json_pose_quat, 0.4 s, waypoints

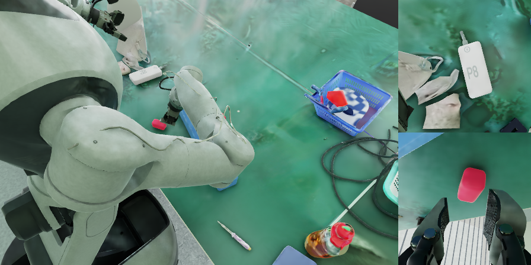R 293 87 65, -17 36 -92, -74 -66 -13, 37. L 351 445 247, 74 -31 -59, -39 -92 0, 121. Camera 3 -475 847, 36 45 -82, 78 -62 0
{"right": {"position": [0.293, 0.087, 0.065], "rotation": [0.137, -0.900, 0.386, 0.151], "gripper": 0.037}, "left": {"position": [0.351, 0.445, 0.247], "rotation": [0.090, 0.875, -0.179, 0.441], "gripper": 0.121}}

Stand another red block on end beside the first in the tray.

{"right": {"position": [0.283, 0.090, 0.053], "rotation": [0.084, -0.848, 0.503, 0.146], "gripper": 0.036}}
